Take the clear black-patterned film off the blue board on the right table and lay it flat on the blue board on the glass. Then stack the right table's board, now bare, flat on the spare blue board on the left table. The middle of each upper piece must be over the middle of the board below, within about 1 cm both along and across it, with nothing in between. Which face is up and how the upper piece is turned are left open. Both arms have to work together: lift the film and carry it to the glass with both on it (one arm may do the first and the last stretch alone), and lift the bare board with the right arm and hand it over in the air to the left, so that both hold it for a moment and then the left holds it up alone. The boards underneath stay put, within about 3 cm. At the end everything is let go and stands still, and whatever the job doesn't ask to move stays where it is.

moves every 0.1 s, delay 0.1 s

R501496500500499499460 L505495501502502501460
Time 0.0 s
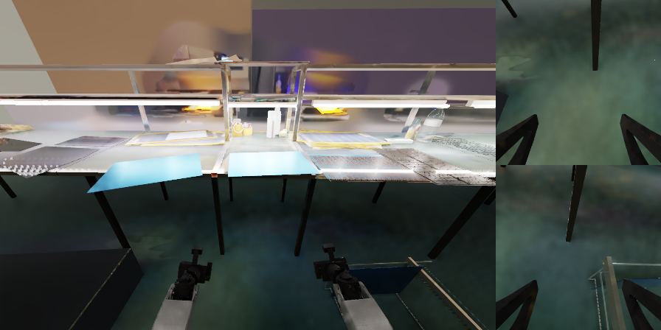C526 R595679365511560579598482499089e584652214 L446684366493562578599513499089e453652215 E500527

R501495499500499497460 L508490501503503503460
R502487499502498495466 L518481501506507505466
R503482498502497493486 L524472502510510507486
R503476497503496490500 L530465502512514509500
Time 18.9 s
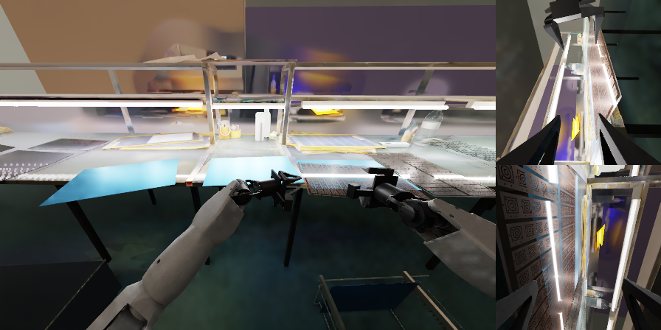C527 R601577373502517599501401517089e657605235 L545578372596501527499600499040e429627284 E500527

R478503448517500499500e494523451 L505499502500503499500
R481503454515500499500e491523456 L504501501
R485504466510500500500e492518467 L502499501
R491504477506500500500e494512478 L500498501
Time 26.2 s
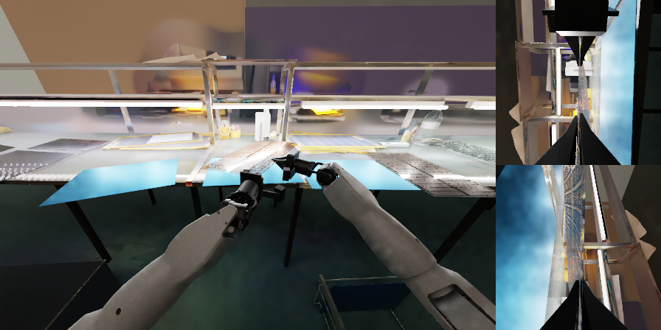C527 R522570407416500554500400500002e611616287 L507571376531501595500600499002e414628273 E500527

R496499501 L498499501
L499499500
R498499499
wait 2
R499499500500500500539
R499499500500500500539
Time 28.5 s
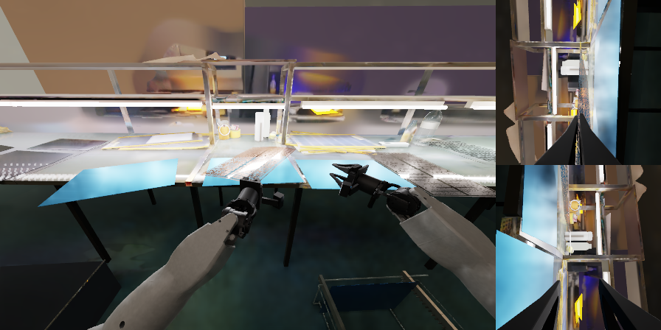C527 R582572386446499584501400499040e646615247 L507579376531501595500600498002e417634268 E500527

R528509491499507499500 L499507501
R535508488499509500500 L499510500
R529508491499508500500 L499507501
R534509488499509500500 L499511501
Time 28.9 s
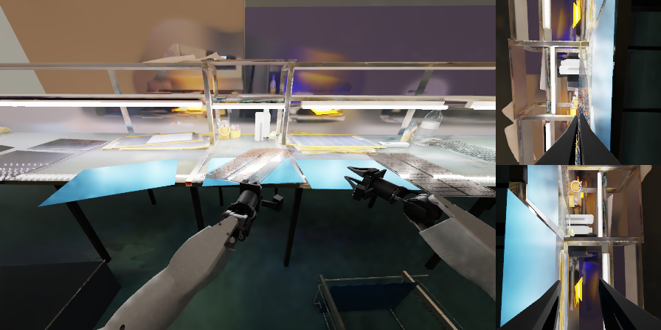C527 R595573383456499590500400499040e651613238 L507581376530501595501600499002e417635266 E500527

R529509491498508499500 L499509501
R534510489499509499500 L499512500
R529508491499508500500 L499507500
R536509488499510500500 L498510500
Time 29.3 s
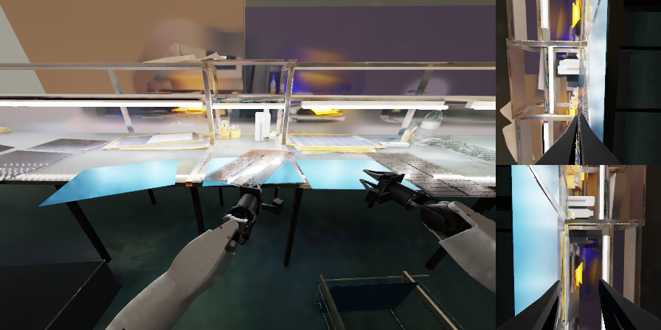C527 R608574379467499594500400499040e654612229 L507585376530501595501600499002e417636264 E500527

R543510486499512500500 L498513501
R541512486499511500500 L498513501
R534513489498509500500 L499512500
R521510492498506500500 L499505500
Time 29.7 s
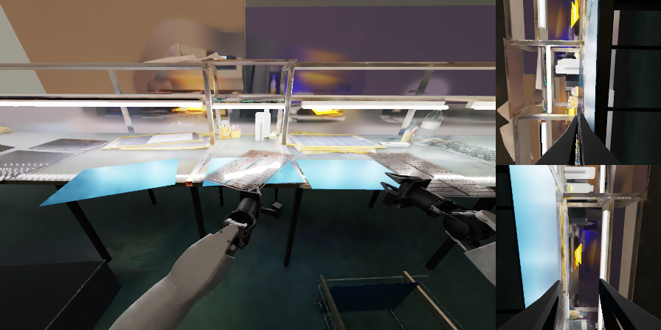C527 R624575375481499598500400499040e656611221 L507589376530501595501600498002e416637262 E500527

R513507494499504500500 L499502501
R506504497 L498501501
R503502499
hold
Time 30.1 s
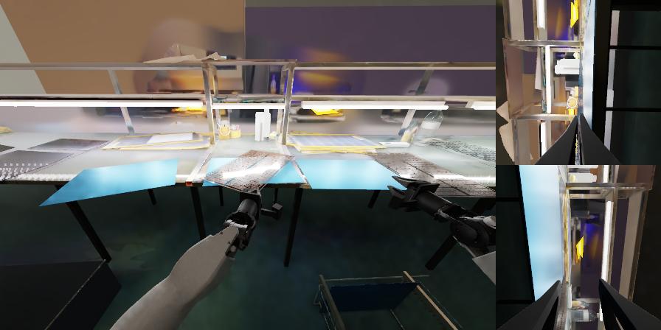C527 R627577374483500599500400500040e656612218 L507589376530501595501600498002e416637261 E500527

hold
R501502500
hold
hold
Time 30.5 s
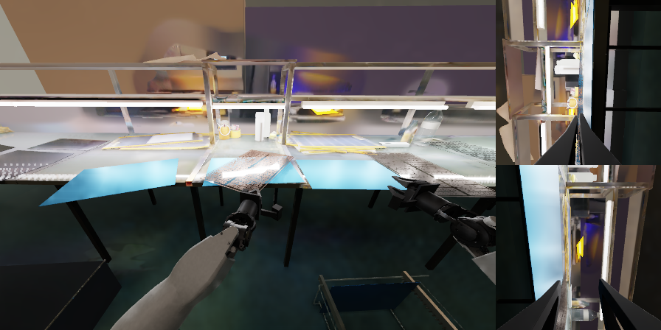C527 R627577374484500599500400500040e656612218 L507590376530501595500600499002e416638261 E500527

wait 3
L498505501501499500498
L497509501502499499498
L497512500
L499514499
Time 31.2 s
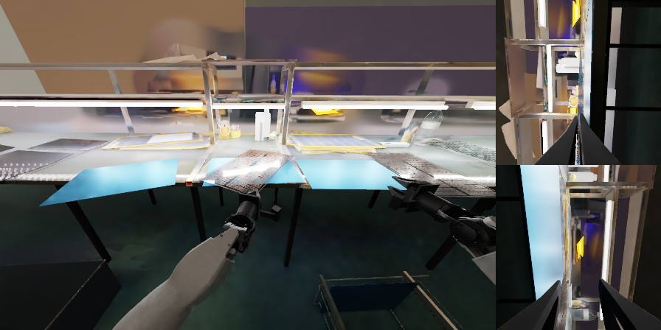C527 R627577374484500599500400500040e656612218 L506592376529500596500600500002e416638259 E500527

L500509500
L500507500
L501504500
L501502499
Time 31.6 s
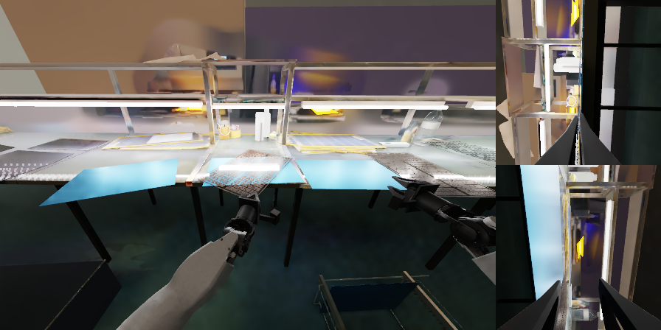C527 R627577374484500599500400500040e656612218 L505595377529499596500600501002e416639258 E500527

hold
hold
R499507504496500499540 L501501500500501500539
R498514508492500498540 L501501499500501500539
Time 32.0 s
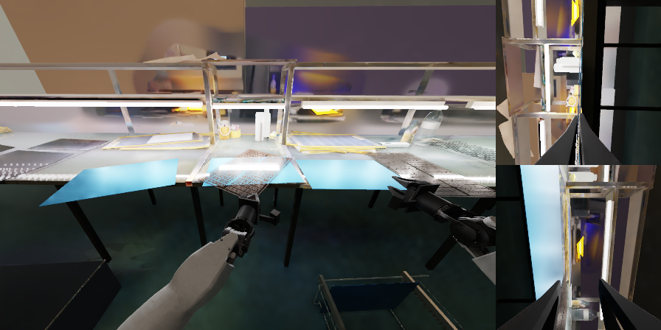C527 R627578374484501599500400501055e656611219 L506595377530499595500600501012e416640257 E500527

R496525516486500498535 L498501493500500499528
R499526522484500497516 L495501486500500500508
R502511516490500498507 L497500489
R503505515492501498500 L494499479
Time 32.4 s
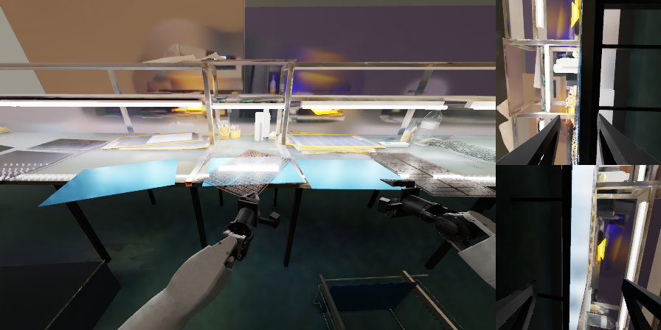C527 R625592380484523596496403523089e658607225 L505595373530499595500600501039e414640254 E500527

R502507513493501499500 L494498484
R499516515490500499500 L492499474
R501512514491500499500 L494501483
R500517514492500499500 L491495478500501500500
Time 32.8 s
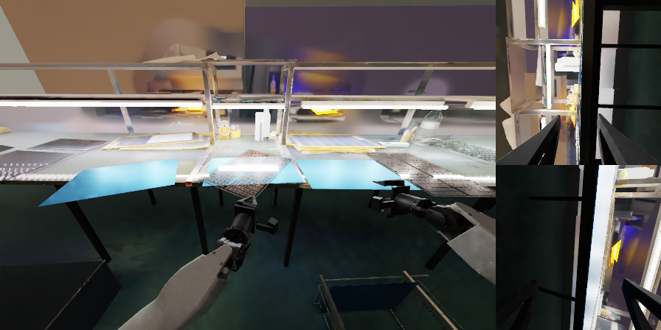C527 R624599384485537592494407536089e658605231 L502595365530499595501600501039e409639250 E500527

R500522513493500499500 L485491476499502500500
R501521510496500500500 L478477481500505500500
R499519506 L474472491500507501500
R499515503 L472468499500508501500
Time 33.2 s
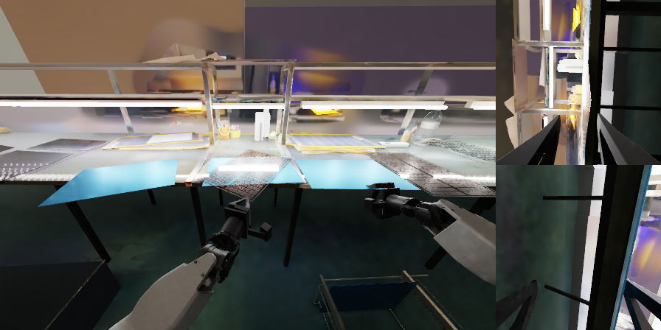C527 R624605389486540590493409540089e657605235 L495588359536500593501600499039e401635245 E500527

R500517501 L471464502501509501500
R501516495 L472463502501509501500
R501515489497500500500 L472463502501509502500
R502514482496500499500 L473463502500509502500
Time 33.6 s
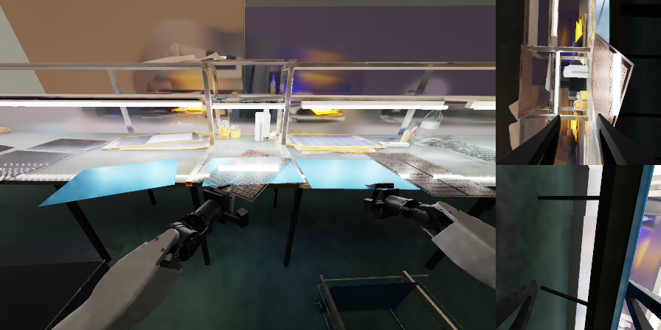C527 R625605389486537592494407537090e657606234 L483574360548500588501600499039e390627245 E500527

R501514479496500499500 L473464503500508501500
R500514482496499500500 L475469504500507501500
R499514486496499500500 L479474503500506501500
R498508494500500501500 L486482502500504501500
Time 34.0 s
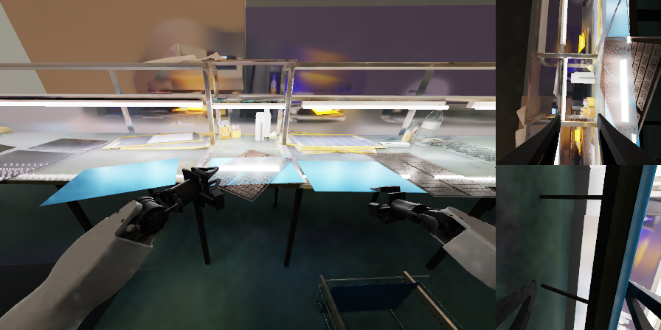C527 R626605383486538591492408537091e659605229 L473560361557500582501600499039e383619246 E500527

R497502499505500502500 L491488502501503501500
R497491504513499503500 L496495501
R497481507519499504500 L498498501
R497478508520500504500
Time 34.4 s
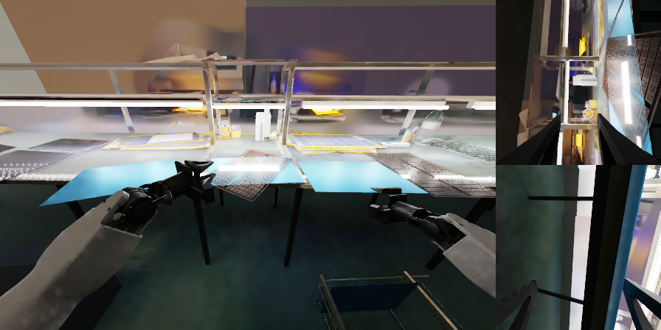C527 R625601384484522596495402521091e657608227 L471558361559501581500600499039e381616246 E500527

R499479508519500504500
R499486506513500503500
R500490504508500502500
R500495502504500501500
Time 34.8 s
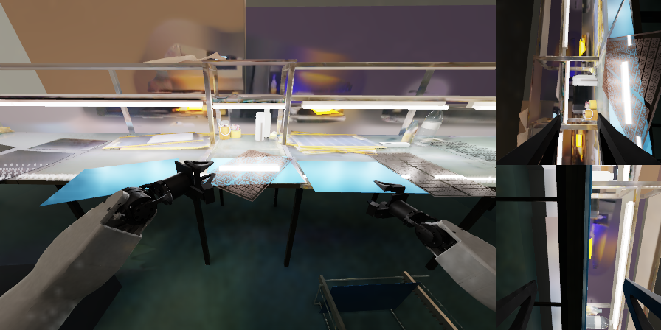C527 R624596386484502599500400502091e653615227 L471558361559501581500600499039e381616246 E500527

R501495502
R501497501
R501497501
R501497501
R500497501
R500498501
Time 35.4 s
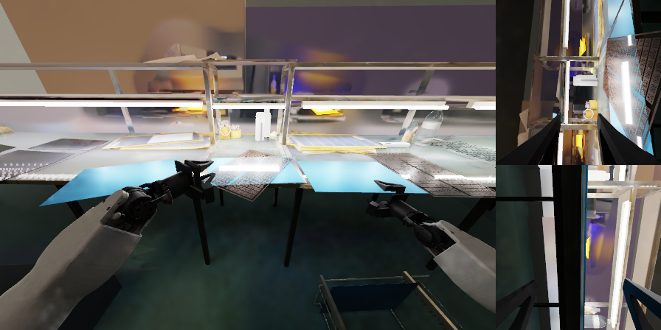C527 R624595386484501599500400501091e652616227 L471558361559501581500600499039e381616247 E500527

hold
hold
hold
R500499500500500500460
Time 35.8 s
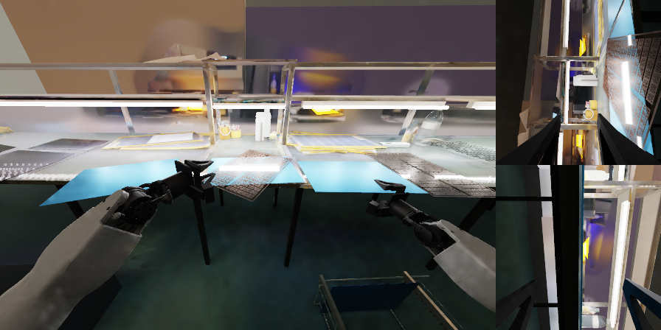C527 R624595386484500599500400500091e652616227 L471558361559501581500600499039e381616247 E500527

R500499500500500500460
R500500500500500500460
R500500500500500500460
R500500500500500500461
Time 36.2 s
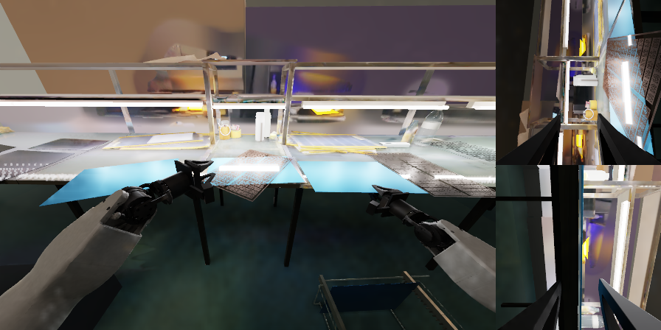C527 R624595386484500599500400500023e652616227 L471558361559501581500600499039e381616247 E500527

R500500500500500500478
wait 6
R500492500
R500485500502500500498
R501470500
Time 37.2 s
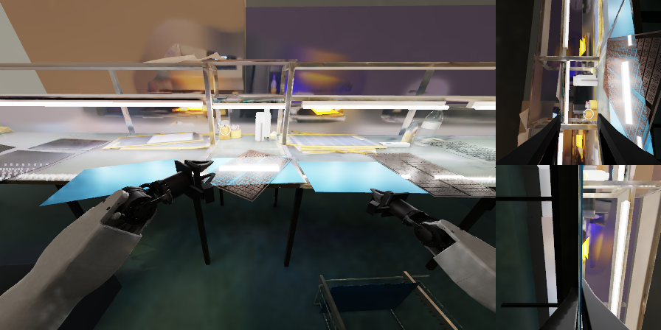C527 R624594387484501599500400501003e652615228 L471558361559501581500600499039e381616247 E500527

R500457500
R496445500504499500498
R492438501506499501498
R475447502506496501498
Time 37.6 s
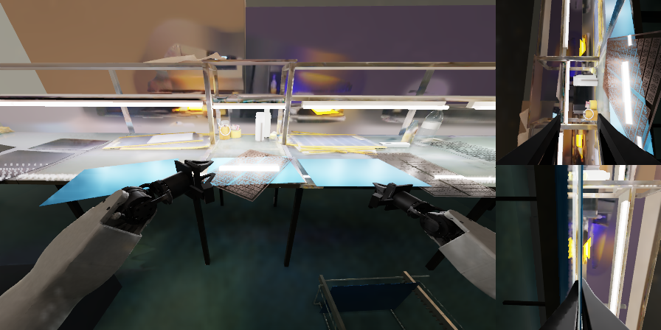C527 R624583387484504599500400504003e653613231 L471558361559501581500600499039e381616247 E500527

R462460504505494501498
R446474505504491501498
R438481505504490501498
R436481506505489502498
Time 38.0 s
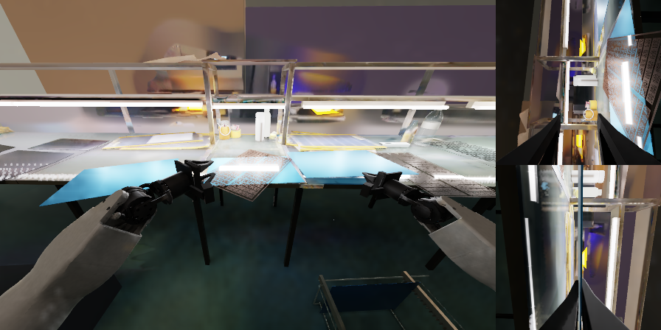C527 R605578389474504596499400504003e651613240 L471558361559501581500600499039e381616247 E500527

R437477506506489502498
R439476507506490502498
R438476506506490502498
R437477506505490502498
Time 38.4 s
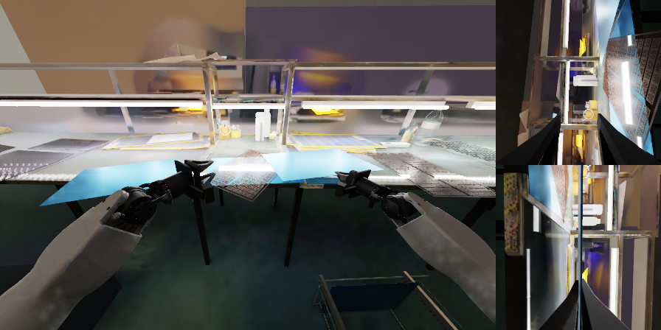C527 R580578392460504592499400503003e643617250 L471558361559501581500600499039e381616247 E500527

R437478506505490502498
R439479507505490502498
R439479507505490503498
R443480507504491503498
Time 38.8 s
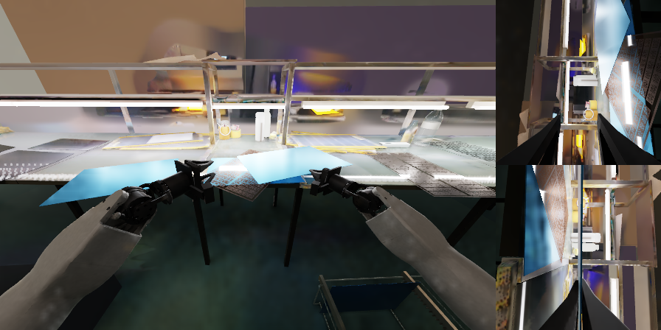C527 R555577395447503585498400503003e633621262 L471558361559501581500600499039e381616247 E500527

R447480507504492503498
R457480505504493503498
R466481504504494503498
R477482502504496503498
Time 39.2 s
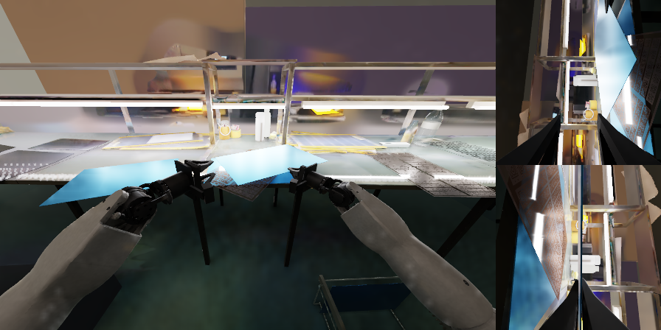C527 R536576397439503579499400502003e624623271 L471558361559501581500600499039e381616246 E500527

R485484502503498502498
R494485501503499502498
R498485500503500503498
R500485500504500503498
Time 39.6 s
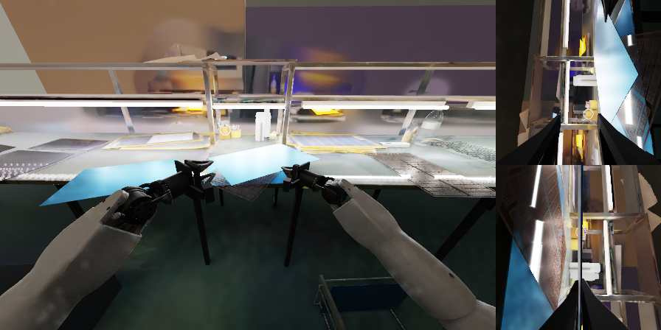C527 R533576397437503578498400503003e621623274 L471558361559501581500600499039e381616247 E500527

R500485499504500503498
R500485499504500503498
R500486499503500503498
R500489499502500502498
R500492499
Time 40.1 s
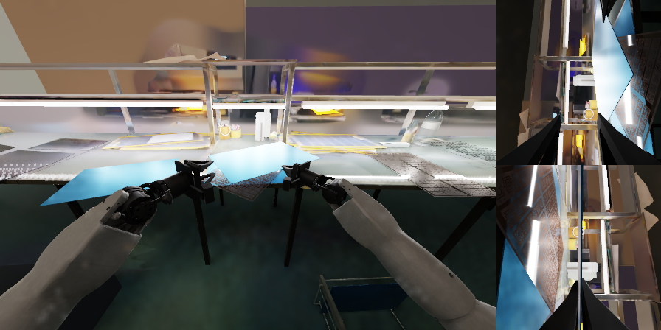C527 R533574398437501578500400501003e621623274 L471558361559501581500600499039e381616247 E500527

R499494499
R500497499
hold
hold
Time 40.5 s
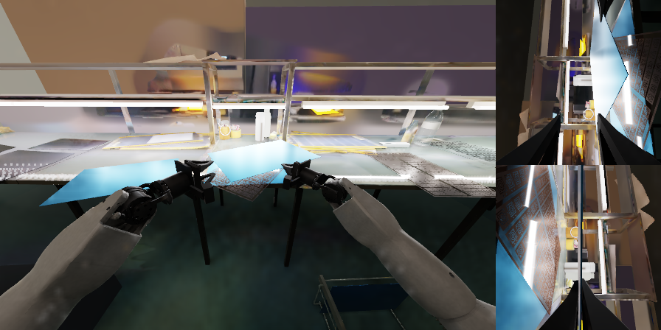C527 R533572397437499578500400499003e621622274 L471558361559501581500600499039e381616247 E500527

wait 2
L502506502
L504512505
L508523510498499500500
L512531513
L516529518
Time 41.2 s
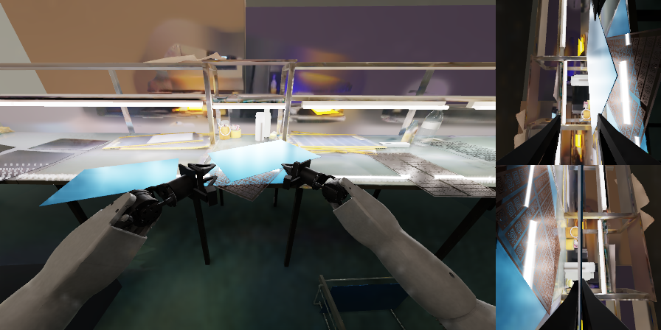C527 R533572397437499578500400499003e621622274 L474565365559502581499600498039e383619248 E500527

L518525523
L518513524
L517502523
L513497518
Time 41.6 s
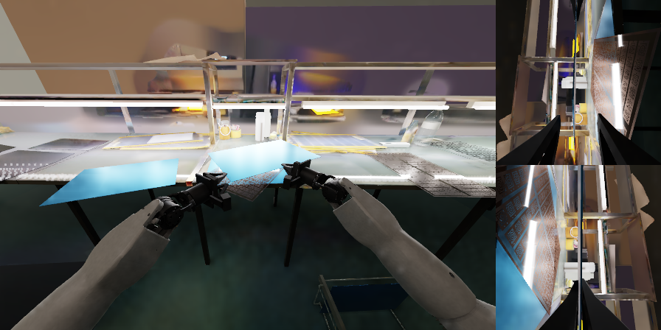C527 R533572397437499578500400499003e621622274 L481574373559503581499600497039e390623252 E500527

L510496514
L508499510
L507501509
L505500505
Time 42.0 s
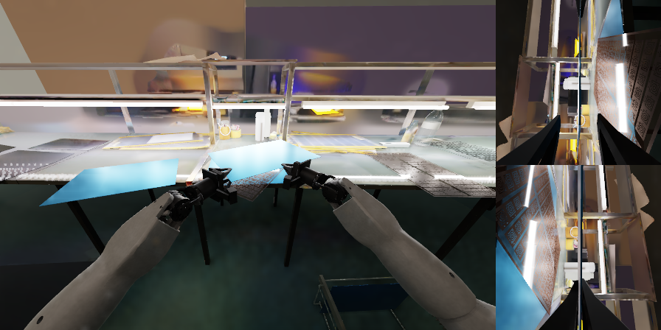C527 R533572397437499578500400499003e621622274 L483573378558502581500600498040e394624257 E500527

L503499502
hold
hold
L501501500499500500460
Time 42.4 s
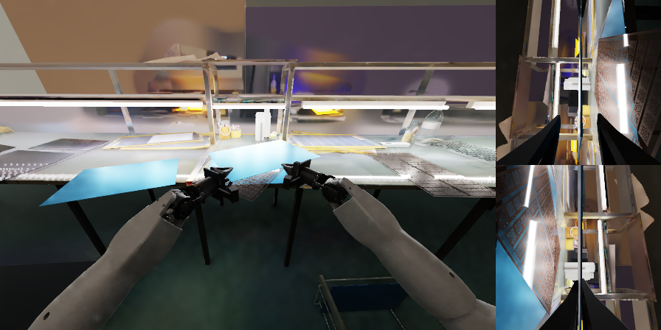C527 R533572397437499578500400499003e621622274 L484572379558501581500600498040e395624259 E500527

L500500500499500500460
L500499500500500500476
hold
hold
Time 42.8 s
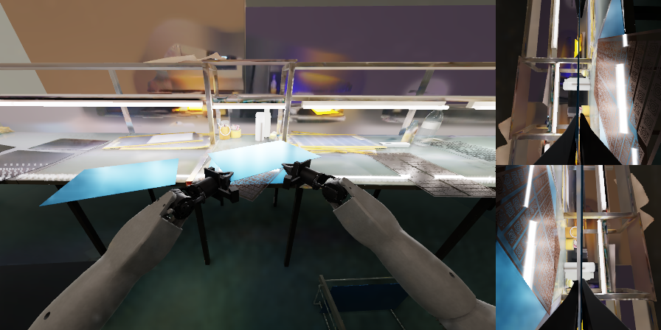C527 R533572397437499578501400500003e621622274 L484573379559502581500600498003e395624259 E500527

hold
hold
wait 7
R499500500500500500540 L500499500502500499498
R500500501500500500540 L500499500505500497498
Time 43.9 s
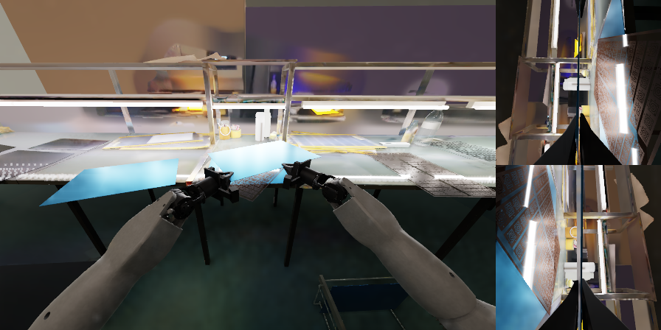C527 R533572397437498578501400499013e621622274 L484573379558502581500600497003e395625258 E500527

R503502497500500499540 L500499500506500497498
R505506493499500499521 L500495499507500496498
R509508485498500499508 L493492498506499497498
R515509481 L486490498505497498498
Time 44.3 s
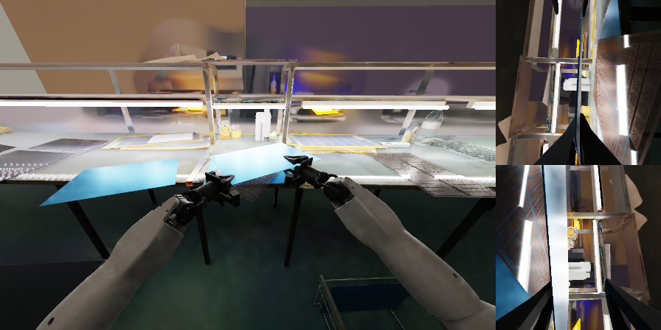C527 R534568394437496578502400496053e623622272 L485576379559498581502600501003e395626255 E500527

R520512476 L472490496503495499498
R523512474 L463490493503494499498
R520515476497500498500 L451488490504492499498
R517518480497500498500 L446488488505491498497
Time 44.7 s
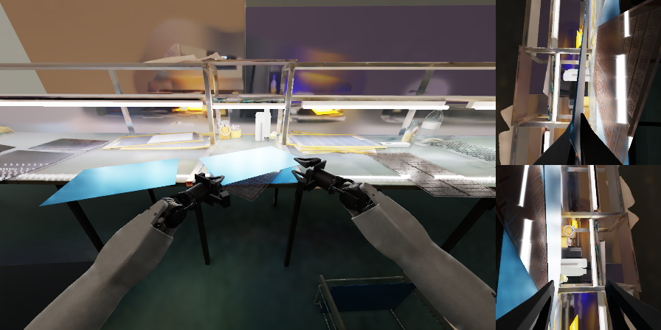C527 R543568384437495578502400495054e631622264 L470576377551500586501600499003e389624248 E500527

R511517487497500499500 L442488486505490499497
R507515491497500499500 L440490486504490499497
R503514496497500498500 L443492486504491500497
R501512499497500499500 L466492490504494500497
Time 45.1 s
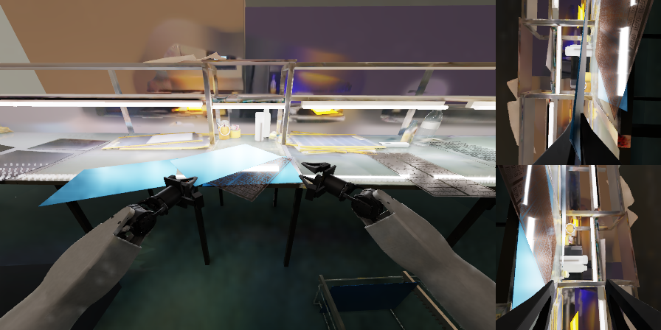C527 R546569380438495578502400496054e635621258 L446575373538499592502600501003e380620235 E500527

R500511501497500499500 L468492490504494499497
R500511501497500499500 L479489491505497499497
R500511501497500499500 L467487491506495500497
R500511501497500499500 L475487493505496500497
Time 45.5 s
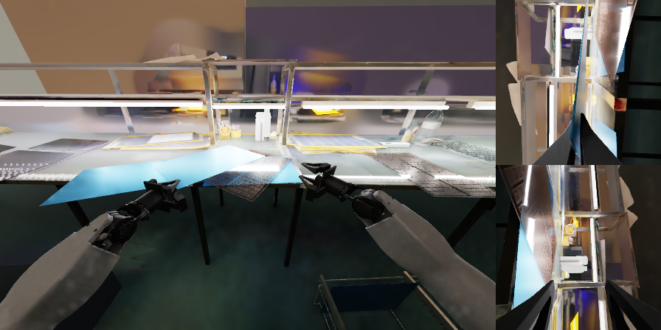C527 R546569380438495578502400496054e635622258 L434576371531499595502600500003e377618227 E500527

R500509501 L465488492505494500497
R500505501 L476488493505497499497
R500503500 L464488491505494499497
L451489489504492500497
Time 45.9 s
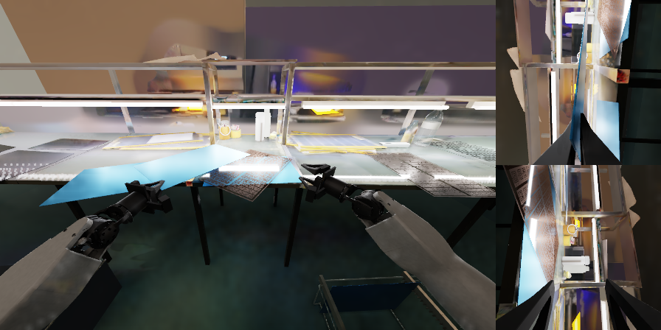C527 R546570380437497578502400497054e636622257 L421576368524499597502600501003e375616219 E500527

L439489488504489500497e495495472
L438493488504489500497e498497474
L441496488504490500497
L442494488504491500497
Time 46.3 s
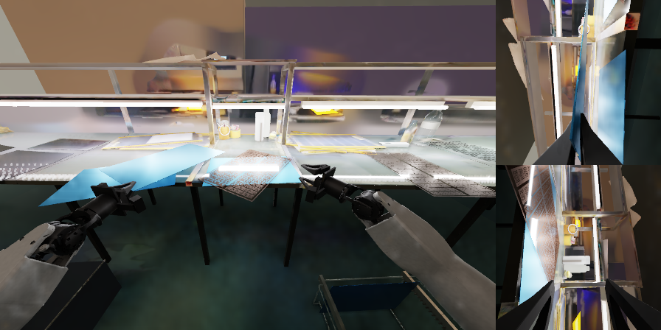C527 R546571380437497578501400497054e636622257 L396575364509499600501600501003e374616210 E500527

L442499489504491500497
L442504490504492501497
L448512492505494501497
L454516494505495501497
